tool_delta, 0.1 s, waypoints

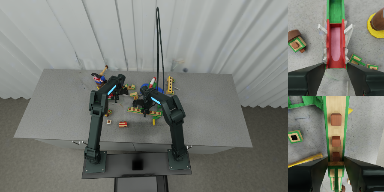R -2 1024 405, -22 97 -14, -19 -18 -97, 31. L -252 1046 547, -35 94 5, -9 -8 99, 42. Camera 1137, -1 89 46, 100 1 0

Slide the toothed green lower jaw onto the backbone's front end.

R497501497501499498484 L546490437531489408485
